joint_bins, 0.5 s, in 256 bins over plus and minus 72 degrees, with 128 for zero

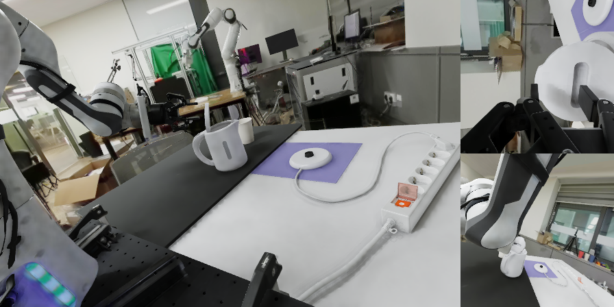R joints 75 51 -36 -105 -58 118 50, 598 226 252, 63 -75 -21, -14 16 -98, 48. Camera 5 -420 382, 69 64 -35, 57 -77 -28

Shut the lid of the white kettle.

124 117 124 121 139 148 149 0
